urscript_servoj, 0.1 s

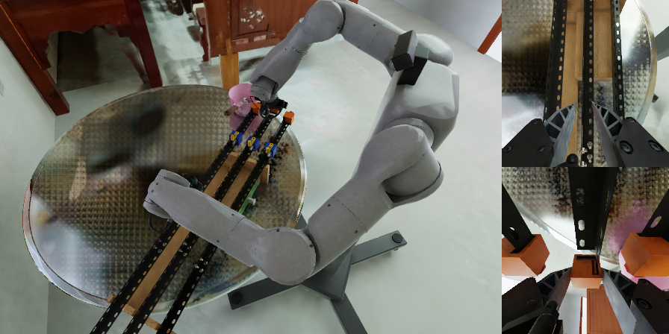R joints 18 -87 -84 -77 68 32 37, 448 -307 107, 0 -53 -85, 100 0 1, 40. L joints -137 36 135 -70 5 6 -85, 457 315 148, 4 -34 -94, -100 -2 -4, 25. Camera 120 640 940, 26 -56 -78, -91 -42 0
servoj([0.3084, -1.5190, -1.4687, -1.3418, 1.1806, 0.5561, 0.6488]) # right
rq_move(132) # right
servoj([-2.3974, 0.6369, 2.3545, -1.2192, 0.0918, 0.1069, -1.4772]) # left
rq_move(178) # left

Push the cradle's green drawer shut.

rq_move(255) # right
servoj([-2.4627, 0.6395, 2.4382, -1.1658, 0.0720, 0.0768, -1.4872]) # left
rq_move(174) # left
